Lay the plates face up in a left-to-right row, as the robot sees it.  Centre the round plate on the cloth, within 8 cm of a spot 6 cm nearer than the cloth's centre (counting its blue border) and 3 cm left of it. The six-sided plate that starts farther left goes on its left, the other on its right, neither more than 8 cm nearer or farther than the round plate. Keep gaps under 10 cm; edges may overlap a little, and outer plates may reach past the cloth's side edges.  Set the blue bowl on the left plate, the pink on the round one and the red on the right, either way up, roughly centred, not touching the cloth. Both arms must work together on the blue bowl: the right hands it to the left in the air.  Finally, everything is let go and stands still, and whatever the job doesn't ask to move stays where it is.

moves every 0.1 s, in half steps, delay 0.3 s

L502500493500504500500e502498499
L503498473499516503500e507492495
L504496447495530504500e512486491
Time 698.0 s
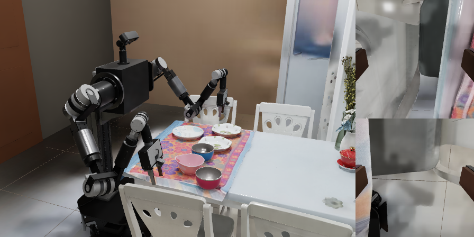C520 R474695580520598494465501406074e421695572 L576692795499600502466502406074e533685812

L500496425492542507500e517480489
L492496411491552510500e520474486
L484496399490558512500e523468483
L471496394491560516500e525464482
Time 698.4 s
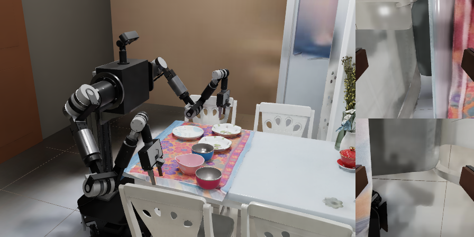C520 R474695580520598494465501406074e421695572 L576692784495600499446497416074e535682811

L458494398490560519500e527460481
L445494405489560521500e525460482
L436494415489556523500e523460481
L435492428489550523500e521462481
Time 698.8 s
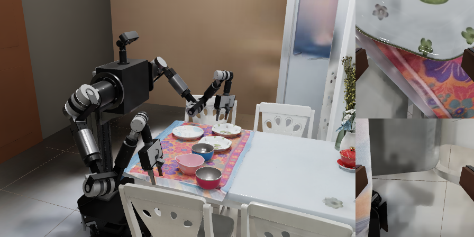C520 R474695580520598494465501406074e421695572 L569691761481598496415482451074e540674807

L436490443491542522500e520464484
L440490454493534522500e516466485
L451492467494526519500e512472487
L464492477497518514500e509480490
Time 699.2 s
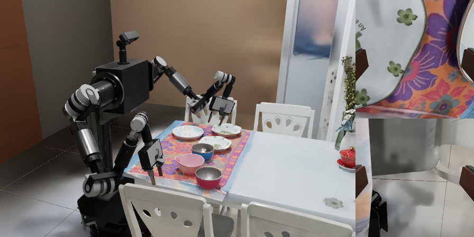C520 R474695580520598494465501406074e421695572 L555690744462592499408462489074e545667804

L481494488498510507500e506486493
L494498496e501496497
hold
hold
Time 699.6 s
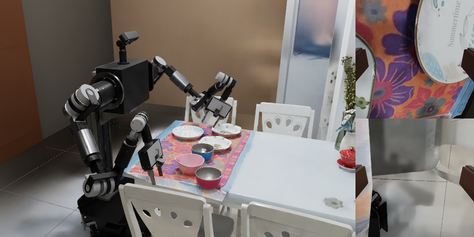C520 R474695580520598494465501406074e421695572 L546688738452588502412452503074e547662802

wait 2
L495506491500508500460
L488514485500514500460
L487516483500514500471
L490514485500512500484
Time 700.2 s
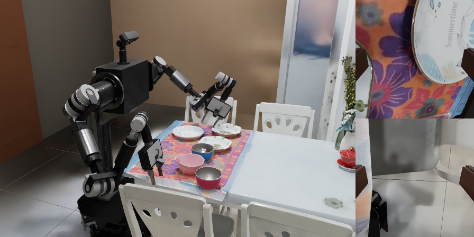C520 R474695580520598494465501406074e421695572 L546689738452588503413452506052e547661800

L490512485500512500494
L487514483500514500500
L487514482500514500500
L489512483500512500500
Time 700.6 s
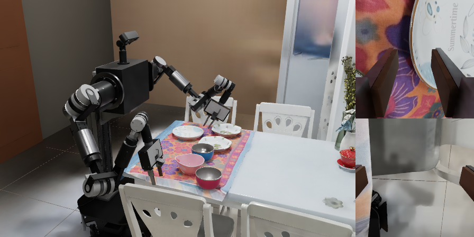C520 R474695580520598494465501406074e421695572 L543692734452588508414452515025e546661796

L491518493500506500500
L490524502
L489524504
L489524504
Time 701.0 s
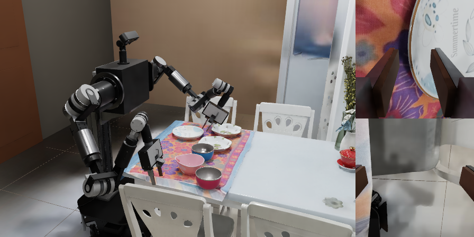C520 R474695580520598494465501406074e421695572 L541695731453588512415452522024e544661793

L489526504
L488526502
L490524502
L494512502501500502476
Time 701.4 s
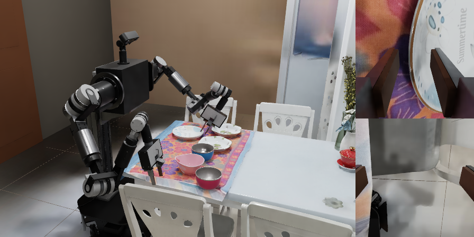C520 R474695580520598494465501406074e421695572 L538701732453588512415452522024e543665794

L499502503500500500476
L500500500502500499492
L500502500502498499492
L502502499500498500492e507496506
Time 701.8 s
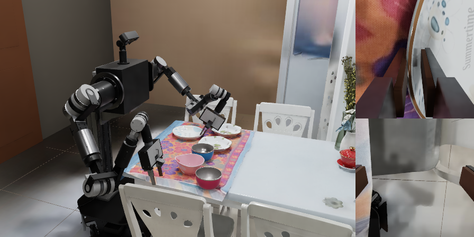C520 R474695580520598494465501406074e421695572 L537703732453587512416452523009e542667795

L501478502506500515492e511474489
L499454503509500531492
L499432498503498520494
L499418498500500506496
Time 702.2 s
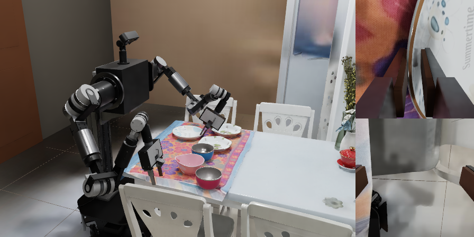C520 R474695580520598494465501406074e421695572 L537702733448584514418446521007e543664794

L501452497501500502496
L501490497500500500496
hold
hold
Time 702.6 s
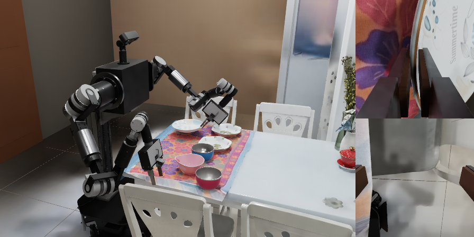C520 R474695580520598494465501406074e421695572 L537689732440579515424438520006e545658790

L495502493501498497495e494506496
L483506477501490491496e478524482
L467510457500480487496e460546468
L457510442499472485496e443556455
L453504437498462488496e430560450
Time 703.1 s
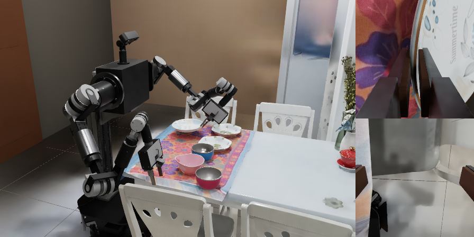C520 R474695580520598494465501406074e421695572 L535689730443581514421441516005e542661787

L454496440496456491496e424558452
L462492450496456495496e429548458
L471492464497462499496e441536469
L482496481498478501496e463520482
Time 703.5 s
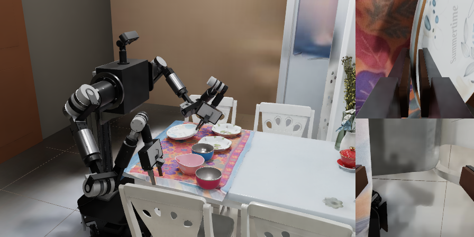C520 R474695580520598494465501406074e421695572 L526690717450587497414450492005e530671779

L493498492498494501496e486508492
hold
hold
hold
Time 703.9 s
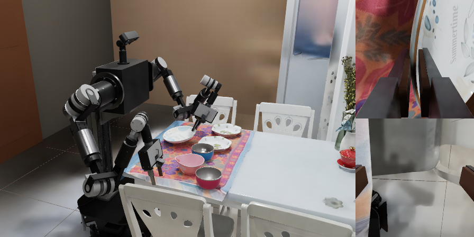C520 R474695580520598494465501406074e421695572 L522689712452587487416450477005e520677773

hold
L500512500
L500524500
L501528502e525508538
L500528500e534504545
L502524506
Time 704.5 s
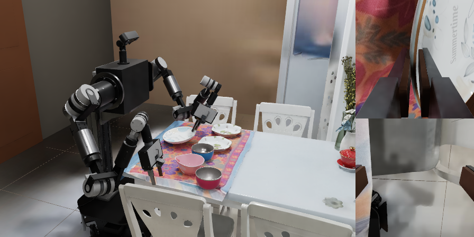C520 R474695580520598494465501406074e421695572 L522691712452587487416450477005e521678775

L501522502
L500526500e521502533
L501528502e527500539
L504528505
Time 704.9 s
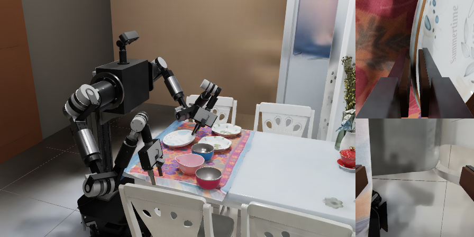C520 R474695580520598494465501406074e421695572 L522697712452587487416450477005e525679781

L501524502
L499518503
L501512502e522494524
L500506500500500500520e523490521
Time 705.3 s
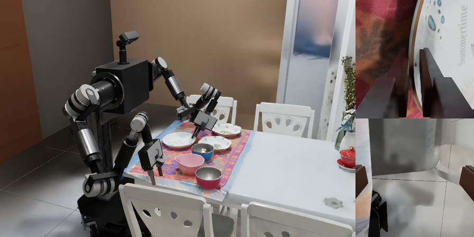C520 R474695580520598494465501406074e421695572 L522702711452586486417450477008e528680786

L503502503502498499520
L501500502500500500508
hold
hold
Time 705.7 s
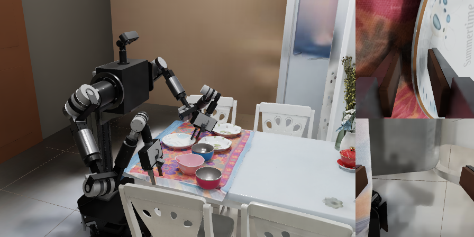C520 R474695580520598494465501406074e421695572 L522704712452586487417450477027e529679789

hold
L517468504
L533434509
L523432504
L506440498e530458499
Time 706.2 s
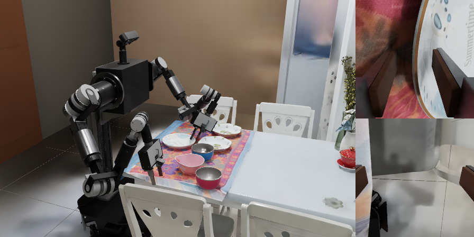C520 R474695580520598494465501406074e421695572 L524701713451586487417450477027e531677788

L501468497e523474504
L503494501
hold
hold
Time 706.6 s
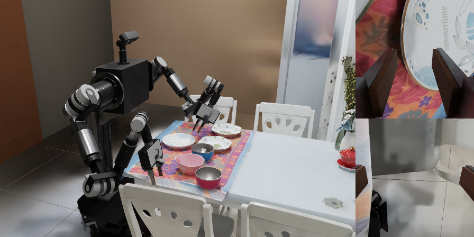C520 R474695580520598494465501406074e421695572 L526689713452586486417450477027e536671787

L521500505499496498500e504498505
L579502517500486496500e512494515
L645506539499474492500e520488525
L687506571498466490500e525484538
L700508604502464493500e528478541
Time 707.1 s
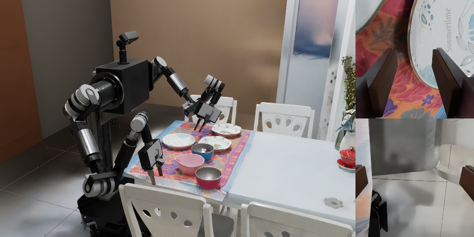C520 R474695580520598494465501406074e421695572 L535690715454587484417451473027e538669790

L689510632502464495500e529476543
L657512644504466499500e524478542
L615512636503474503500e522478536
L575510609501482504500e515484529
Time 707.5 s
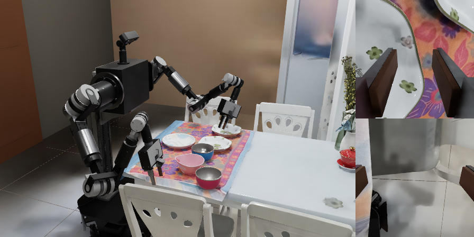C520 R474695580520598494465501406074e421695572 L577692737465590474424457451027e543665797

L537506565501488502500e508492516
L512502521e502498506
hold
hold
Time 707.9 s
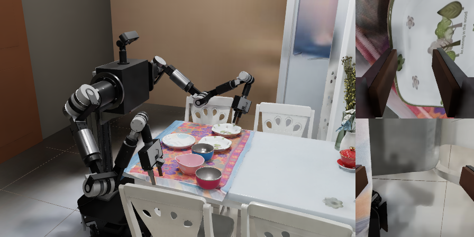C520 R474695580520598494465501406074e421695572 L595694760468590470434456439027e546662803

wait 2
L497510503500500500495
L495522504500498500495
L493526498
L492524495
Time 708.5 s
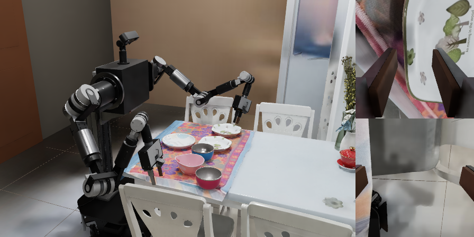C520 R474695580520598494465501406074e421695572 L595695761468590470434456439025e546663804

L491524493
L490526491
L490526491
L494514496500500500477
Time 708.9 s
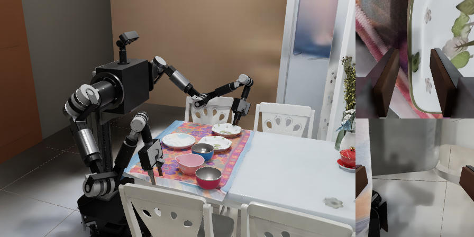C520 R474695580520598494465501406074e421695572 L594701760468590470434456439024e544666804

L497502499500500500477
L500500500500500500487
L500502500501500502487
L500500500500500500487
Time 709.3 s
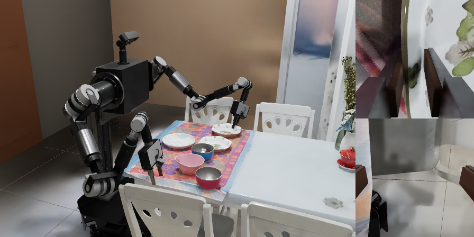C520 R474695580520598494465501406074e421695572 L593704759468590470434456439014e543669804

L500478500489500511490
L497456499478500526490
L499430498476498526490
L502414499477498524494
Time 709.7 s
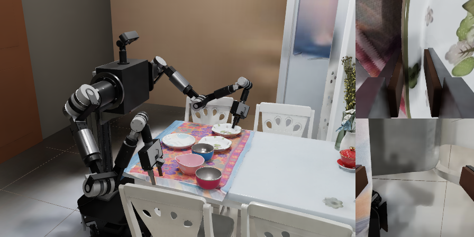C520 R474695580520598494465501406074e421695572 L592702759464587467436451441011e544666804

L502450499487500511500
L502488499
hold
hold
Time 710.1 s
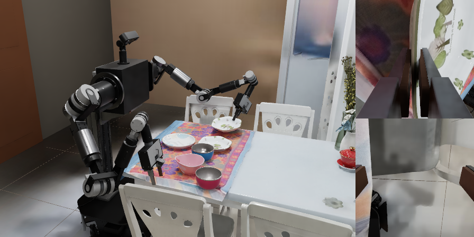C520 R474695580520598494465501406074e421695572 L592688759452575454446433449005e549657805

L497500497500504500496e500498500
L482498487499514498496e500500500
L462496478500528494496e499506498
L442500471501540491496e497510497
L425504466502550493496e496510495
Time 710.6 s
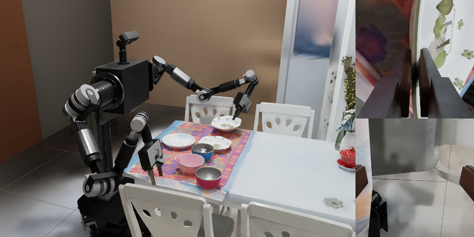C520 R474695580520598494465501406074e421695572 L590688757450575457443434452005e549657805

L406510467501558497496e497510493
L394516474502562499496e495512491
L387520483503564503496e495512491
L384522492503564507496e494512489
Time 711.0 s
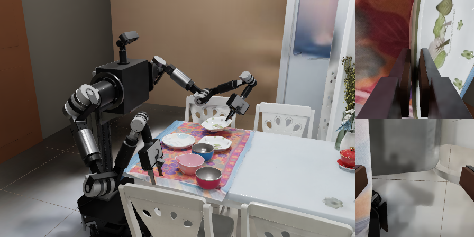C520 R474695580520598494465501406074e421695572 L573689750441577478426437478005e549658804

L393522504504558509496e494512489
L408520511506550511496e494510489
L432516513506538511496e495506491
L460508508502520506496e497504497
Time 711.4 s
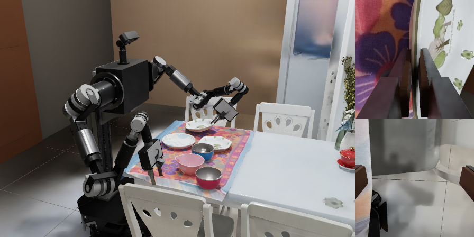C520 R474695580520598494465501406074e421695572 L548693748434575511427433513005e548661802

L486502503501506502496e498504501
hold
hold
hold
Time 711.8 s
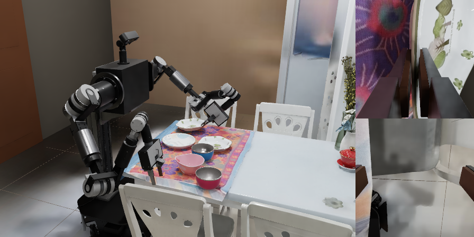C520 R474695580520598494465501406074e421695572 L538695750434571525434429524005e547662801

hold
L500512500
L500524500
L500528500
L500526500
L499522503
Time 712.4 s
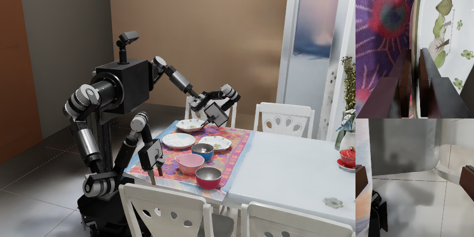C520 R474695580520598494465501406074e421695572 L539698750434571525434429525005e546663801

L501516502
L500512500
L500506500500500500522
L500502500500500500522
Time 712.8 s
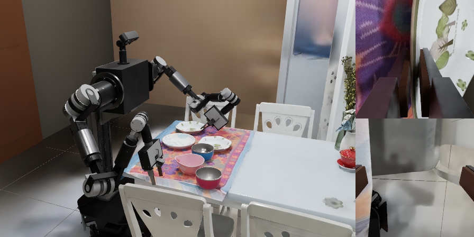C520 R474695580520598494465501406074e421695572 L538702750434571525434429525006e545665801

L500500500500500500508
hold
hold
hold
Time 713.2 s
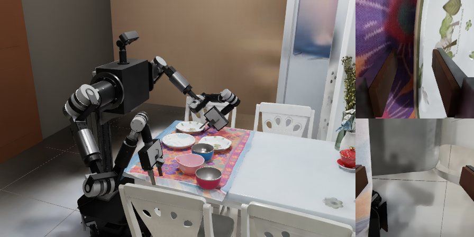C520 R474695580520598494465501406074e421695572 L538703750434571525434429525027e546663800

L522474492
L547446482
L529428487499500498506
L505420496499500498506
L502422499
L502422499
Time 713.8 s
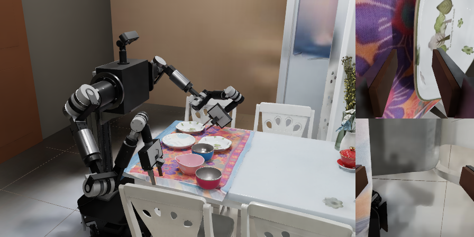C520 R474695580520598494465501406074e421695572 L544693748434571525434429524031e548657797

L501458497
L501492497
hold
hold
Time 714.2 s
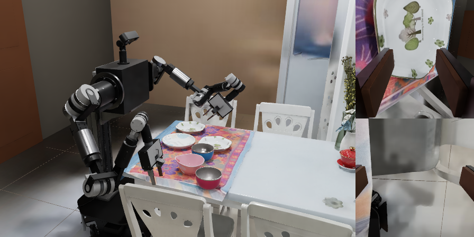C520 R474695580520598494465501406074e421695572 L544679748434571525434430525033e550651796

R544486526511500494500e532492511
R638448589534500483500e600466537
R691410640550500479500e641440558
R643418619538498488500e613444549
R553462551513498495500e546474521
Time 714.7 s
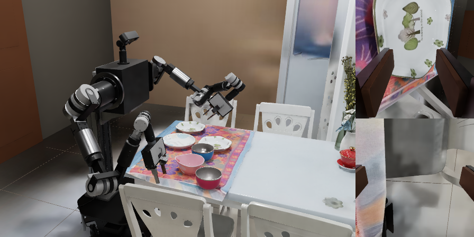C520 R489690589527596506465516408074e429692575 L544679748434571525434430525033e550650796

R507492508
hold
hold
hold
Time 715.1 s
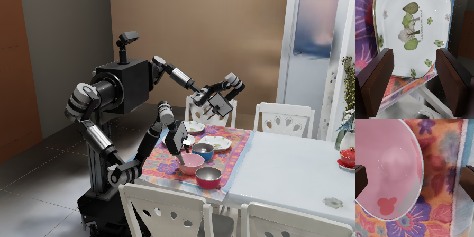C520 R507679604532592522467532411074e444685582 L544679748434571525434430525033e550650796

R497512503500500500460
R495524504500500500460
R493526503501500502478
R491526504501500502490
R493524503
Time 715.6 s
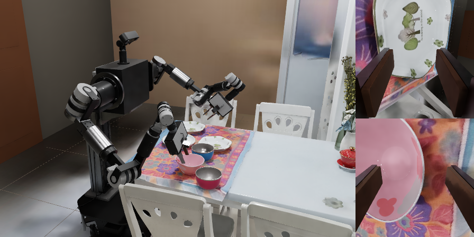C520 R506682605532592522467533411039e443686582 L544679748434571525434430525033e550650796

R499524503
R506526504
R507528506
R507526506
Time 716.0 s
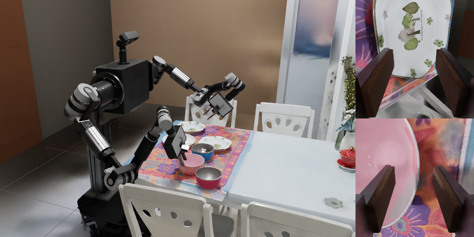C520 R505687605532592522467533412030e439690583 L544679748434571525434430525033e550650796

R506526504
R506526504
R506526504
R503514503500500500471
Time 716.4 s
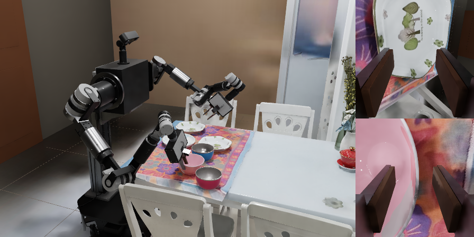C520 R507693606532592522467533412030e436693584 L544679748434571525434430525033e550650796

R499502503500500500471
R498500501500500500494
hold
hold
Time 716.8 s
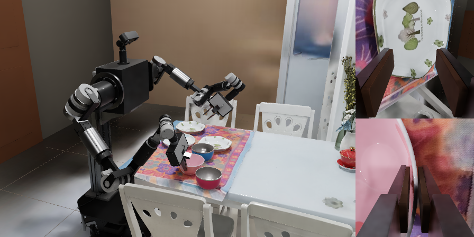C520 R508696607532592522467533412004e435694585 L544679748434571525434430525033e550650796

hold
R500478500
R500456500
R502428499
R502406499
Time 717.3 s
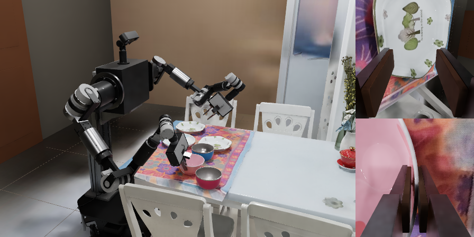C520 R507694607531592522466532412004e437692585 L544679748434571525434430525033e550650796

R504398500
R504398500
R504442500
R504486500
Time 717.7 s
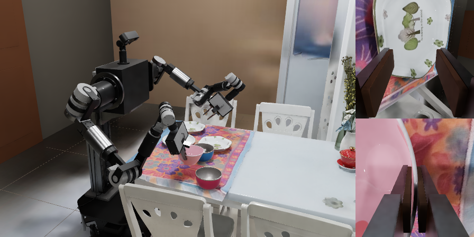C520 R507676607531592522466532412004e447684584 L544679748434571525434430525033e550650796

hold
hold
hold
R509502524500490500498e506500511
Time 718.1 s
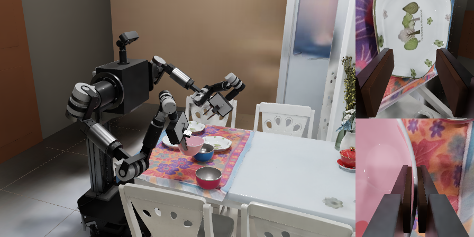C520 R508669607532592522467533412004e455677586 L544679748434571525434430525033e550650796

R530508591500462500498e525494538
R546514668500432500498e546486572
R541520728502412499498e559478600
R523524759502404499498e557470613
R497528758501406502498e553462617
R476532725501420502498e540464607
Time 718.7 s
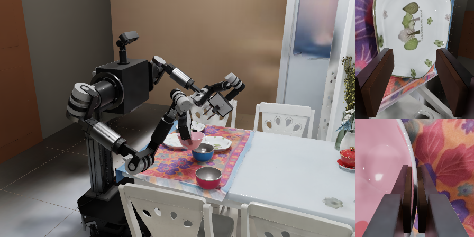C520 R516672641518592535512534407003e462674598 L544679748434571525434430525033e550650796

R469530672500440500498e526472586
R475518599498466501498e513482553
R489506534500488500498e505492519
R500500504
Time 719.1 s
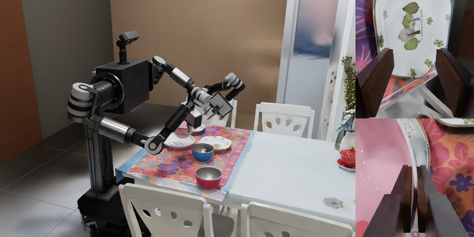C520 R513678690494591540563534431003e470668618 L544679748434571525434430525033e550650796

hold
hold
hold
R500512500
